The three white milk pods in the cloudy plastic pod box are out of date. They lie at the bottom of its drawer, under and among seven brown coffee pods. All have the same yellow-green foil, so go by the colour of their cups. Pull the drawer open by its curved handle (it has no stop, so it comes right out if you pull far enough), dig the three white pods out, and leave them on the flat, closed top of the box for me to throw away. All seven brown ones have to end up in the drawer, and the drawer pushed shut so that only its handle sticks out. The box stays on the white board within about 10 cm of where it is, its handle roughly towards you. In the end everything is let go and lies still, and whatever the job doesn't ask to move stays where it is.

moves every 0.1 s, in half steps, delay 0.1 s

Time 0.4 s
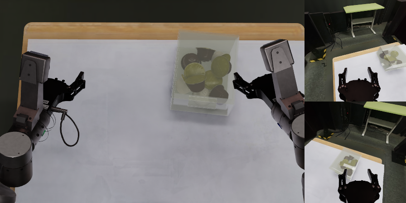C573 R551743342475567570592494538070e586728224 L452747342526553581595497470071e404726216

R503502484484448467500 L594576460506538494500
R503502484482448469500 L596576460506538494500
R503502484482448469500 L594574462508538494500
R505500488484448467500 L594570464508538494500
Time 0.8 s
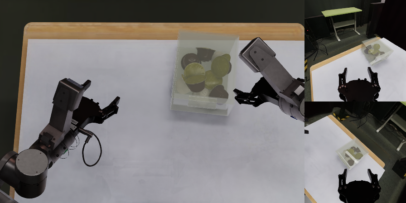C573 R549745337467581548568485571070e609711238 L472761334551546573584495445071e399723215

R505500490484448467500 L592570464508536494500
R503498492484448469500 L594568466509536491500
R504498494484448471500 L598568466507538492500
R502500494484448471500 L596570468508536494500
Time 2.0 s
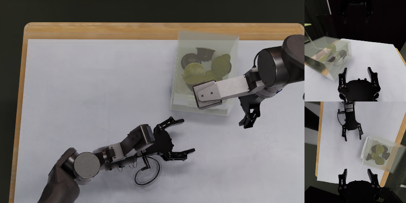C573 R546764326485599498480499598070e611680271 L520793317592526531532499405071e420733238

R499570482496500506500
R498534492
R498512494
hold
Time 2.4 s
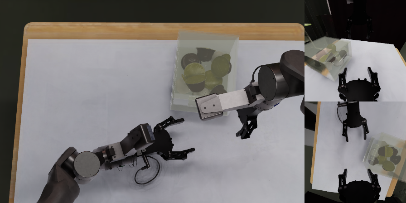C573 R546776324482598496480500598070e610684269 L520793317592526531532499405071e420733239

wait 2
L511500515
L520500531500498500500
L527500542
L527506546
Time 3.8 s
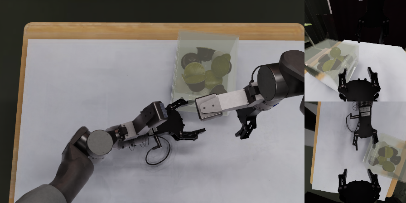C573 R546776324482598496480500598070e610684270 L527792329591526531532499405071e429732249

L498488500
L498496500
hold
hold
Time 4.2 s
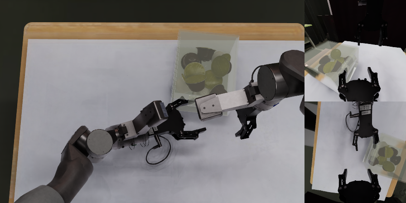C573 R546776324482598496480500598070e610684270 L527790329592526531532499405071e428732248

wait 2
L494498502500506500487
L490498505500512500487
L489500511502510502477
L493500512502506502484
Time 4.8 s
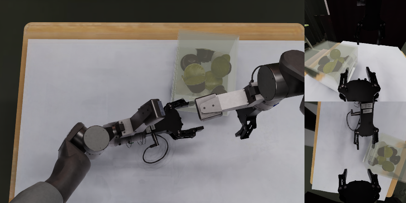C573 R546776324482598496480500598070e610684270 L525790329593526527528499404056e428732250

L497500510500504500477
L501498508500502500484
L501498508500500500475
L502498508500500500482
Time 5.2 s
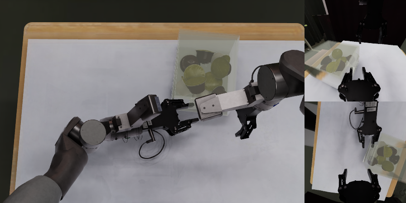C573 R546776324482598496480500598070e610684270 L524791331593526525526499403030e428731253

L504498504500500500475
L504500500500502500483
L503498486500502498492
L502498474500502498492
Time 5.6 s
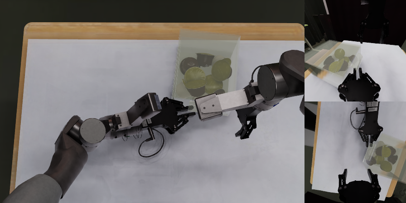C573 R546776324482598496480500598070e610684270 L524791332593527525526499404010e428731252

L499498456502500500492
L496498444
L495498428
L495498422
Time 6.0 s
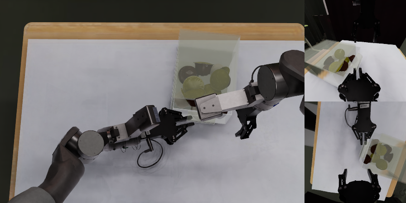C573 R546776324482598496480500598070e610684270 L522791324593527526527500404009e423732246

L497500418
L497498418
L495498420
L495498424
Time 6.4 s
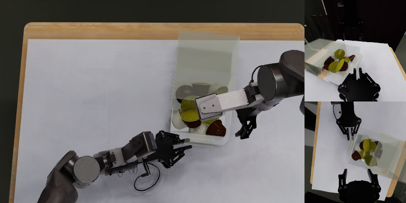C573 R546776324482598496480500598070e610684270 L521791309593527526527500404009e417732235

L498498438
L501498450
L502496464
L502496472
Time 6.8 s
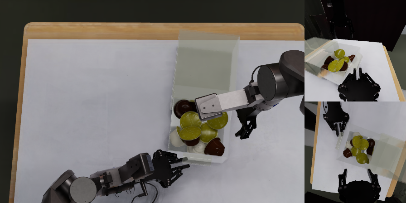C573 R546776324482598496480500598070e610684270 L519791299593527526527500404009e412731228

L503496484
L503496492
L504494498
L504496498
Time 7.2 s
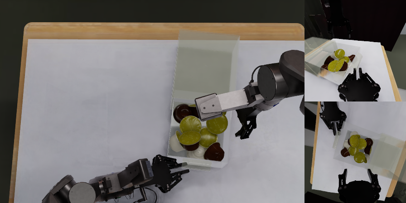C573 R546776324482598496480500598070e610684270 L519791296593527526527500404009e411731226

L504496498
L502496498
L502498500
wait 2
R478500495500504498494
R453502489500506496494
R421500479500506496500
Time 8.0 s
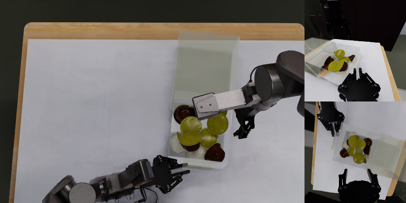C573 R544776323483598497483500598067e609685271 L519791296593526526526500404009e411731226

R406500476502508496500
R398500474502506496500
R398500472500506496500
R421500479500504498500
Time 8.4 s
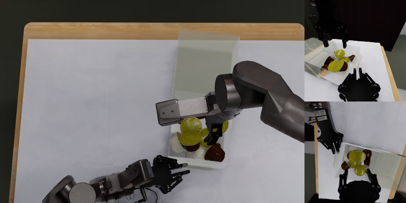C573 R526776319487599499489500599065e601689277 L519791296593526526526500404009e411731226

R443500486500502500500
R476500496
R492500499
hold
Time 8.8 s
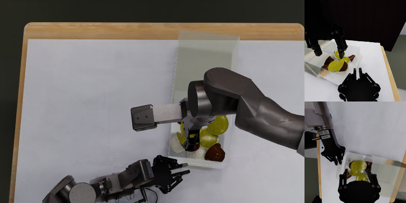C573 R516776316487599499491500600065e594692281 L519791296593526526526500404009e411731226

hold
R494530500498506496500
R484558501494510492500
R484548495494506494500
R490548497
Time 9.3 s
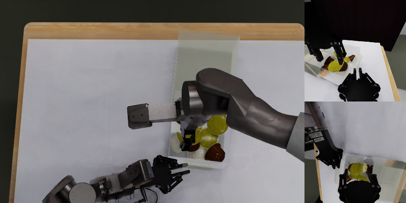C573 R515782317490599497495502600065e590695282 L519791296593526526526500404009e411731226

R496554498
R498546494
R498534494
R498532498
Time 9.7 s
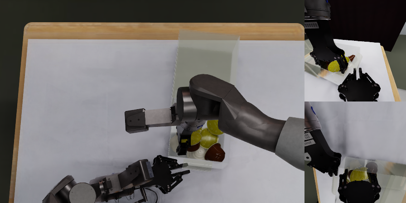C573 R514791316491599497496503600065e586699281 L519791296593526526526500404009e411731226

R498522498
R500520498
R498522500
R500524498
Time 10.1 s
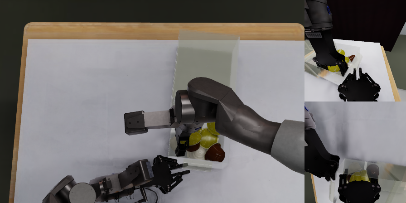C573 R513795316490599497496503600065e585701281 L519791296593526526526500404009e411731226

R500514498
R500510500
R498512500
R498516500
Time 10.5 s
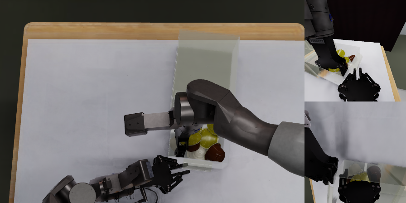C573 R513798316490599497496503600065e584703280 L519791296593526526526500404009e411731226

R500518498
R500514500
R500508500500498500460
R500502500500498500460
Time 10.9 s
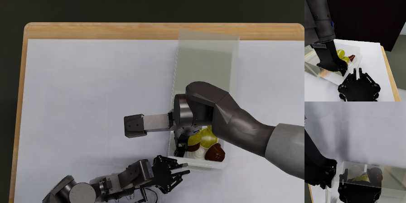C573 R513801316490599496496503600059e583704280 L519791296593526526526500404009e411731226

R502500502500500500460
R502500502500500500460
R502502502500500500460
R502502502500500500460
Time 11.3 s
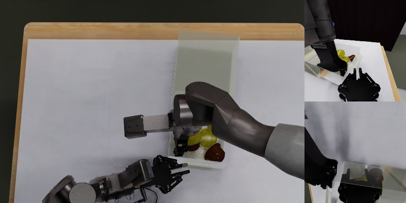C573 R512801316490599496495504600050e583704280 L519791296593527526527500404009e411731226

hold
hold
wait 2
R500480496
R499460488
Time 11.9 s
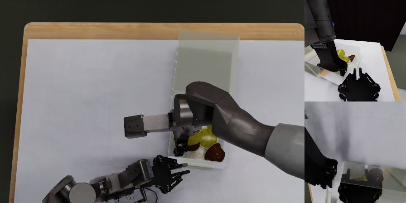C573 R512801316490599496495504600050e583704280 L519791296593527525526500404009e411731226

R497448480
R495446476
R497434480
R497420480
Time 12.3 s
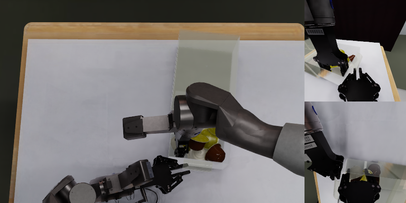C573 R513791314491600498496502600050e587700280 L520791296593526525526500403009e411731226

R499408482 L498502502
R504404500 L498502504
R502440502 L498502504
R500478504 L498500502
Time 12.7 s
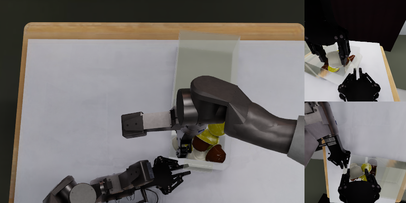C573 R513775311490599496495503600050e591693282 L520790295593526525526500403009e411731226

R502498496
R502500496
R502500496
R500500496
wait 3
R504498526504500500490
R509496554506502498490
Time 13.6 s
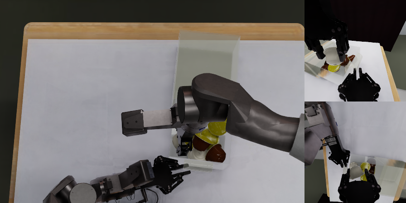C573 R513773311490599496495503600050e591692283 L520790296593526525526500403009e411731226

R516494589510504497490
R517492611512504497490
R520492619512504497490
R518490619512504497490
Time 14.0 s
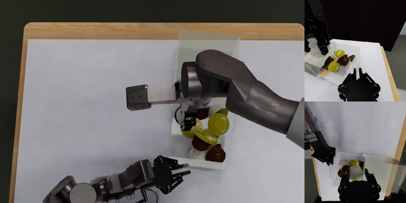C573 R516773329491600502497497600050e588689286 L520790296593526525526500403009e411731226

R519492617512504497490
R519492617512504497490
R519492615512504497490
R519490615512504497490
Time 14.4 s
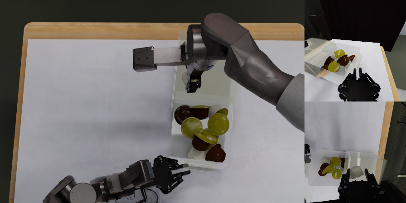C573 R520771352493599510499490599050e580686290 L520790296593526525526500403009e411731226

R517502605510504497490
R514516593510504497490
R507526554506504498490
R503530516
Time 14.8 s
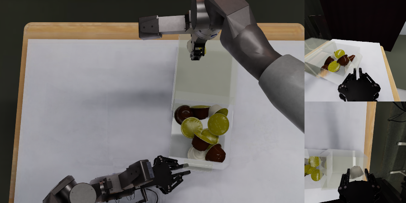C573 R523773371495598517501483599050e569686294 L520790296593526525526500403009e411731226

R498524500
R498516500
R500516498
R500514498
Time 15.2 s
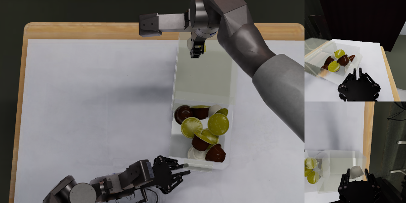C573 R523775373495598517502483599050e566687294 L520790296593526525526500403009e411731226

R500514498
R500514496
R500514496
R502514496
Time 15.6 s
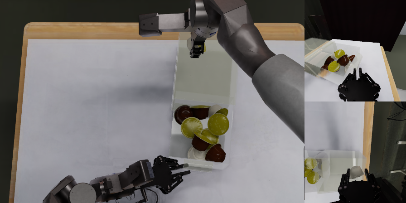C573 R523775373495598517502483599050e566687294 L520790296593526525526500403009e411731226

R502514496
R500514496
R500514496
R502514496
R502514496
R500514496
R500514496
R502508496
R502504496
R502506496500498500514
R500506496500500500513
R502506496500500498511
hold
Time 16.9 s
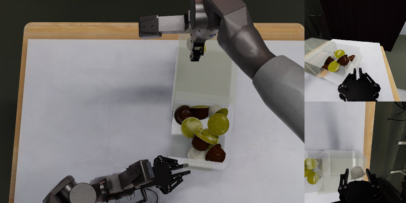C573 R523775372495598517501483599060e567687294 L520790296593526525526500403009e411731226

hold
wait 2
R502476498
R502454494
R505432478498498500500
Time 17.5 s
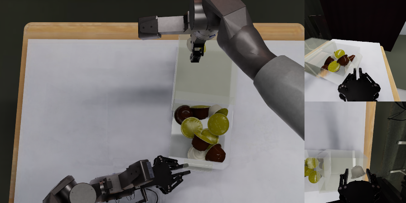C573 R523773371496598517501483599061e569686294 L520790296593526525526500403009e411731226

R506422464496494500500
R508462431492486501507
R508504403486480501507
R511532383482476499505
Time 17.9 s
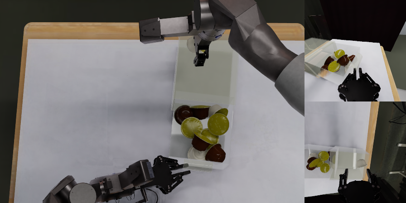C573 R524763361495599513495487599065e579681293 L520790296593526525526500403009e411731226

R509532385482476499500
R509532385482476499500e541488483
R509532385482476499500e535484486
R511528389484476497500
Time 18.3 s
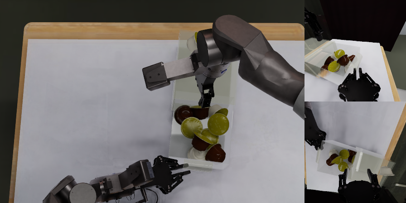C573 R525770338494600499478500598068e589681288 L520790296593526525526500403009e411731226

R509528387482478499500
R506522411486482499500
R506518439490488499500
R502508472494494500500e502488502
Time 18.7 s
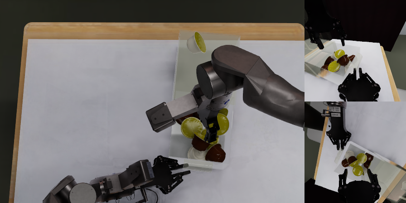C573 R526774319495599488464509593068e593680286 L520790296593526525526500403009e411731226

R503504488e500486504
R504498502
hold
hold
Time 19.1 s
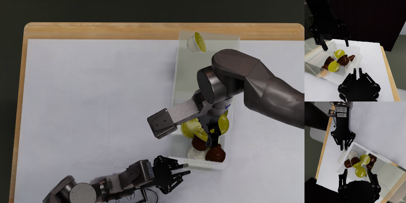C573 R527775316496599486463511592068e594679286 L520790296593526525526500403009e411731226

hold
R498530496502500498500
R498556492
R499556488
R501546490
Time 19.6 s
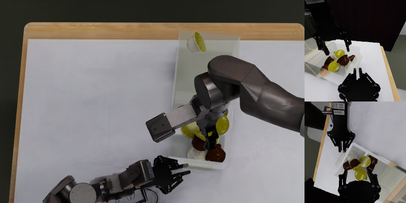C573 R526781316496599487463510592068e592682286 L520790296593526525526500403009e411731226

R500540494
R500528494
R500524496
R500524498e490504505
